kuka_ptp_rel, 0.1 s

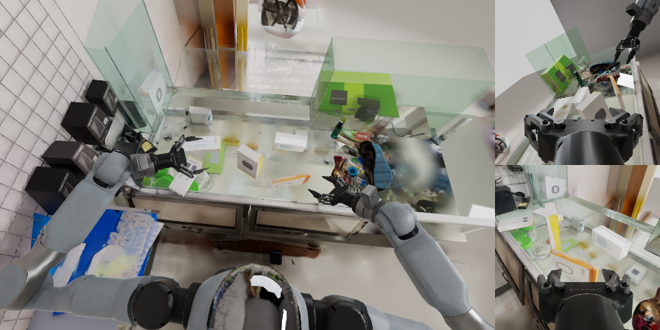R joints -149 7 112 126 74 -33 -24, 427 -219 155, 56 60 -57, 73 -68 0, 76. L joints 150 -4 -118 -114 -59 2 46, 459 187 259, 46 -83 -32, -85 -31 -43, 102. Camera 43 18 1038, 44 3 -90, 9 -100 1

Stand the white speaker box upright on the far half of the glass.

R: PTP_REL {A1 0.25, A2 -2.87, A3 0.22, A4 -0.43, A5 0.91, A6 -0.77, A7 1.45}
R: GRIP(76.8)
L: PTP_REL {A1 -0.04, A2 1.99, A3 -0.07, A4 1.41, A5 0.96, A6 -1.17, A7 1.65}
